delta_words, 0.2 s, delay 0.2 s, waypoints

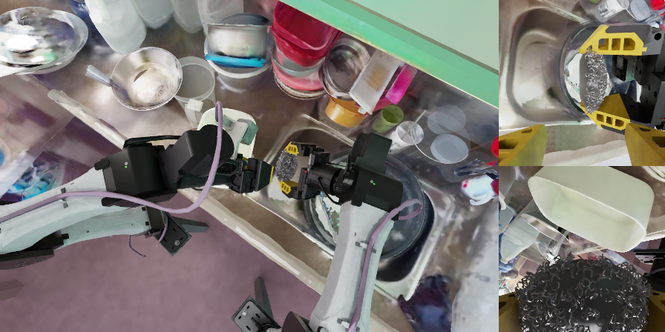R 84 534 152, -66 62 43, -15 46 -88, 68. L 13 479 133, 73 65 22, 67 -61 -43, 55. Camera 776, -1 96 27, 100 1 0

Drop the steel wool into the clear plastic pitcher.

R right 0 tipaway 0 close 41 L right 36 down 22 away 7 tipleft 1 open 1
